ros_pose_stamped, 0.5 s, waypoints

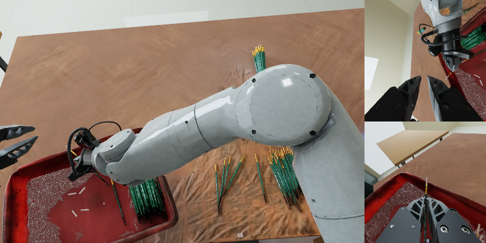R 385 290 121, 37 64 -67, 72 -66 -23, 4. L 377 337 296, 64 -54 -55, -63 4 -77, 13. Camera 97 47 751, 51 -7 -86, -14 -99 0
right_pose: {position: {x: 0.3855, y: 0.2903, z: 0.1214}, orientation: {x: -0.854, y: -0.325, z: -0.315, w: 0.258}}
right_gripper: {position: 0.0037}
left_pose: {position: {x: 0.3774, y: 0.3372, z: 0.2956}, orientation: {x: -0.517, y: 0.713, z: -0.460, w: 0.113}}
left_gripper: {position: 0.0132}

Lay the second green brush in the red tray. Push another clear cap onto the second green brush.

right_pose: {position: {x: 0.3224, y: 0.2559, z: 0.0356}, orientation: {x: -0.948, y: -0.128, z: -0.249, w: 0.153}}
right_gripper: {position: 0.0000}
left_pose: {position: {x: 0.3775, y: 0.3372, z: 0.2958}, orientation: {x: -0.513, y: 0.715, z: -0.461, w: 0.111}}
left_gripper: {position: 0.0131}
